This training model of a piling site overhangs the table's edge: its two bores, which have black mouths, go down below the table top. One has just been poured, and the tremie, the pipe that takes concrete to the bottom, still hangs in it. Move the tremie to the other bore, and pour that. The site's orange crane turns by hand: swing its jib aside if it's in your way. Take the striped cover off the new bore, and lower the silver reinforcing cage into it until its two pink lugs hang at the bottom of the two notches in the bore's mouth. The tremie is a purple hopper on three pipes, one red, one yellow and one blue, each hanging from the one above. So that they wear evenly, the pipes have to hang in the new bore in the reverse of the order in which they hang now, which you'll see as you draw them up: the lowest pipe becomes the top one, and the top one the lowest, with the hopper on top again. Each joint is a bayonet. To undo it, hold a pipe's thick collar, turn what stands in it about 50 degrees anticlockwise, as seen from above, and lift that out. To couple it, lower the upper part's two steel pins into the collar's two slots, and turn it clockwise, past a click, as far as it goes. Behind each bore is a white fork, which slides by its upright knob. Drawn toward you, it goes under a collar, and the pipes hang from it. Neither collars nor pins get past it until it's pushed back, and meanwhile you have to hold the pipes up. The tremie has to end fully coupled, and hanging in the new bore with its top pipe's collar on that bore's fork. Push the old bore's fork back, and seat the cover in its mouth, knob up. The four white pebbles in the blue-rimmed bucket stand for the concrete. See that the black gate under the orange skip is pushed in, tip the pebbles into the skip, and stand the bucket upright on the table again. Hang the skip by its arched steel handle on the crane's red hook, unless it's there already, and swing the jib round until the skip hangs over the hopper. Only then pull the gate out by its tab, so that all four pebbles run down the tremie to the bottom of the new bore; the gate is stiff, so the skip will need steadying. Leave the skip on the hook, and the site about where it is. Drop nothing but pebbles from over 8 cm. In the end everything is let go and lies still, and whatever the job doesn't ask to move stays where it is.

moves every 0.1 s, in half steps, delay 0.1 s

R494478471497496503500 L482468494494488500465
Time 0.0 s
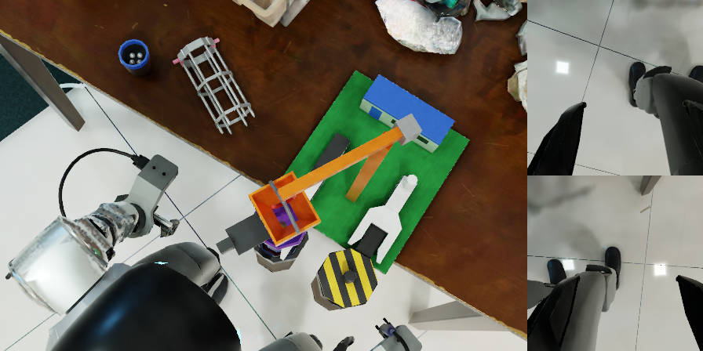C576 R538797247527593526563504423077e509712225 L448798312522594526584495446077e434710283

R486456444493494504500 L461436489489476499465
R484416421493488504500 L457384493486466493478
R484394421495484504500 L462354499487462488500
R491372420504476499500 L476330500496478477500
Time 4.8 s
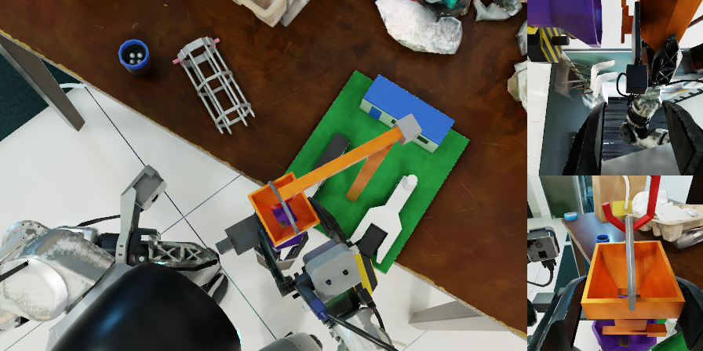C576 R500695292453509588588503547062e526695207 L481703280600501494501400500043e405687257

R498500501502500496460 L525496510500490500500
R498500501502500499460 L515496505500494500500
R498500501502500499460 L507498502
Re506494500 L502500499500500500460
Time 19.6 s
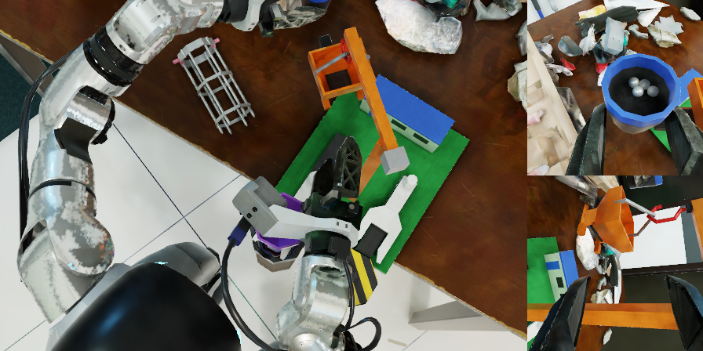C576 R517690307512522597536408516059e524703232 L513687358585544529532500405040e441679319

R466522403514442565488 L500496500
R472522416511464567493 L500496500
R481534426499484569500 L500496500
R480546438485500571500 L500496500
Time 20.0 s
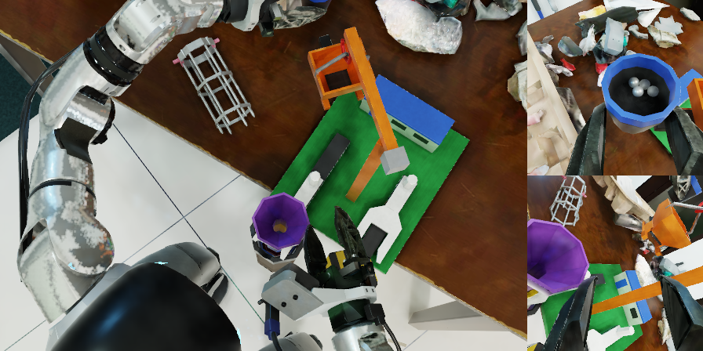C576 R513701290477521595565430531048e516701203 L513687358585544529532500405040e441679319

R479560442477506571500
R477566446471508570500
R477570446471510570500
R471568475473508563500
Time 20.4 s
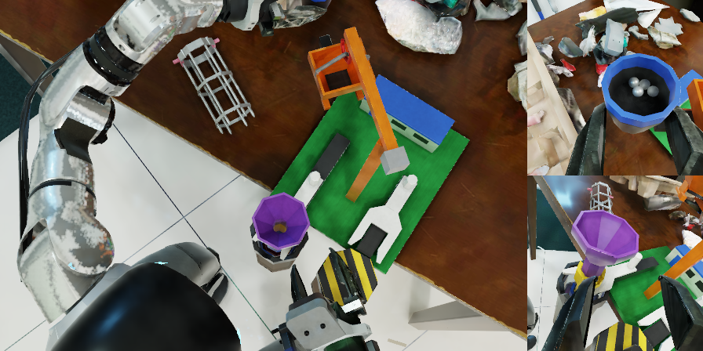C576 R510713279472525593588469535048e508699195 L513687358585544529532500405040e441679319

R466568503476508555500
R460552530485502534500
R462536538490500519500
R473518526497498505500
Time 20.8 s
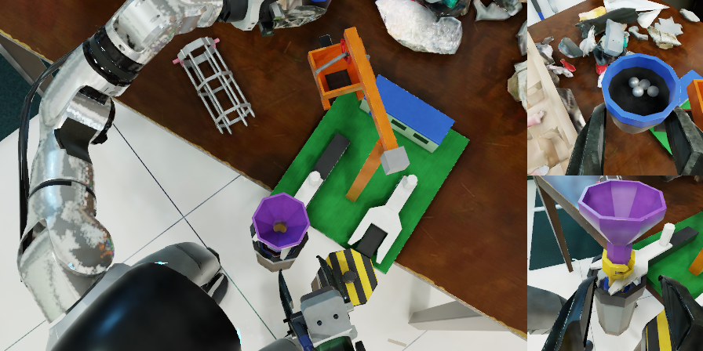C576 R506723280469527591595499532048e505701196 L513687358585544529532500405040e441679319

R482512510
R489506499
R489500499
R489496499
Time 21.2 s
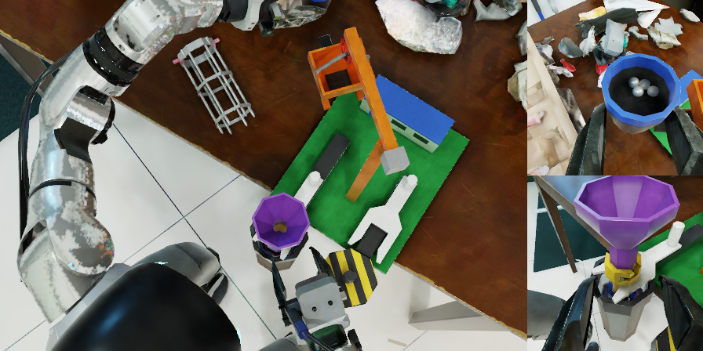C576 R504725283468528591595502532048e505703199 L513687358585544529532500405040e441679319

R490496501
R490496501
R490496501
R490496501
R490496501
R492496499
R493498498
hold
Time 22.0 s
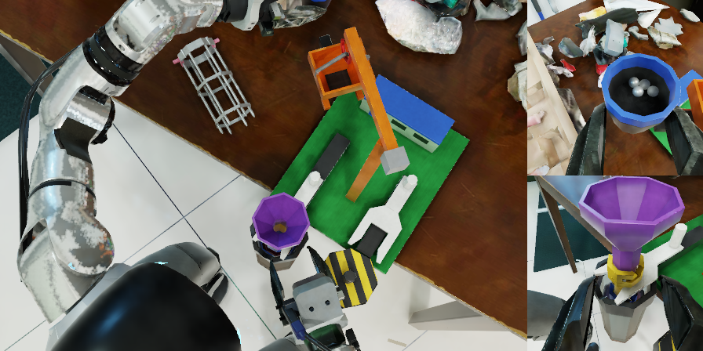C576 R503725283468528591594501533048e505703199 L513687358585544529532500405040e441679319

hold
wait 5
L503500500514502504490
L504500502528502508490
L506500500546502513490
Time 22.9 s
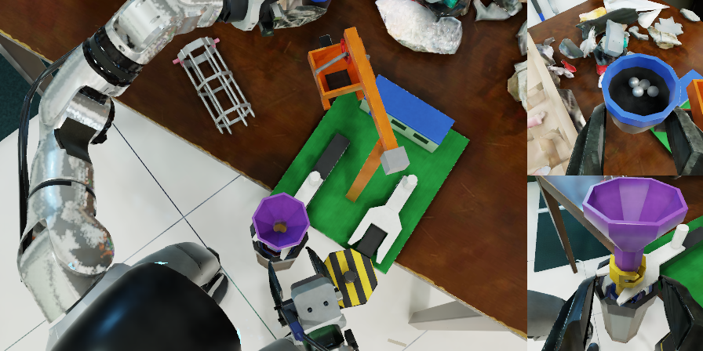C576 R503724283468528591594501533048e504703198 L513687358585543530531504405040e441679319

L506502500554502517490
L507500499561504518490
L507500496562504520490
L506498495564502519490
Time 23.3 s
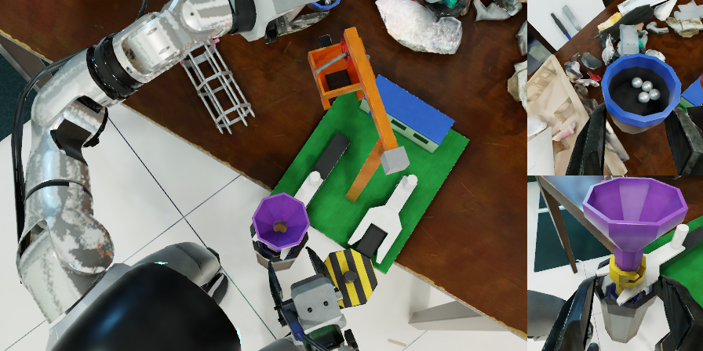C576 R503724283468528591594501533048e504703198 L514686358582540541528536411040e439679319

L506498492564500519490
L506496489564500519490
L505496488564500519490
L502496487558500518490
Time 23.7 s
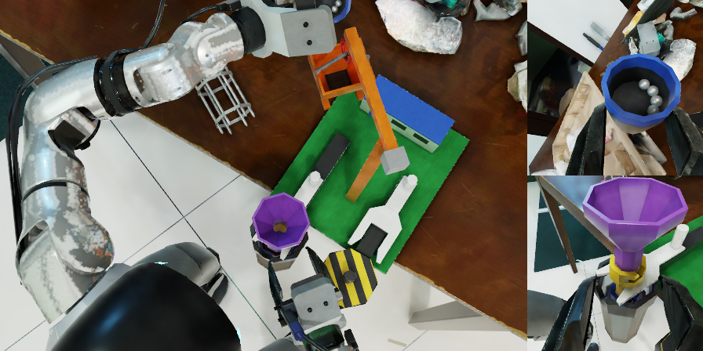C576 R503724283468528591594501533048e504703198 L515686356578531554520569430040e437679319

L501496489554500517490
L501496492547498515490
L502492493543498510490
L500492494540498510490
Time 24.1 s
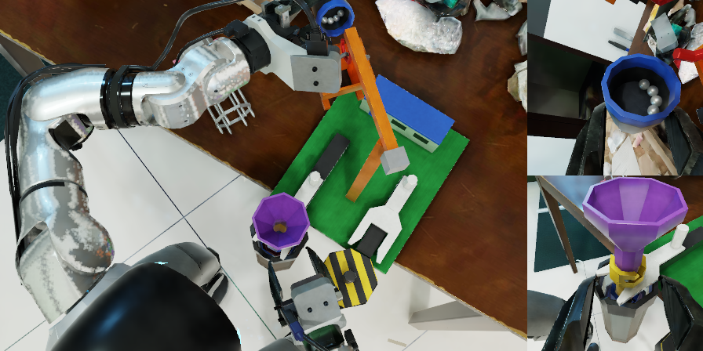C576 R503724283468528591594501533048e504703198 L516685354576521561512588454040e437678319

L500492494538498510490
L500490494538498510490
L500490494538498510490
L500492494536498508490
